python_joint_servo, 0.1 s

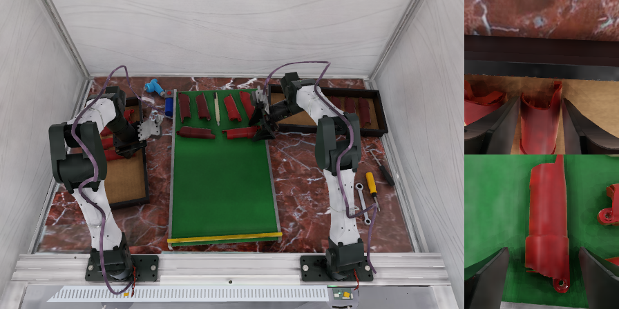R joints 11 139 116 -62 -62 -82, 445 -78 63, -13 87 -48, 99 14 -3, 64. L joints 5 117 86 -57 12 83, 382 342 25, 4 -20 -98, -98 -21 0, 36. Camera -182 6 952, 51 -1 -86, 0 -100 1
right.servo_j([0.200, 2.418, 2.020, -1.085, -1.075, -1.433])
right.gripper.move(0.064)
left.servo_j([0.089, 2.049, 1.492, -0.991, 0.204, 1.448])
left.gripper.move(0.036)

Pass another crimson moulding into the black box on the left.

right.servo_j([0.199, 2.429, 2.024, -1.086, -1.075, -1.437])
right.gripper.move(0.065)
left.servo_j([0.086, 2.044, 1.485, -0.992, 0.210, 1.450])
left.gripper.move(0.016)
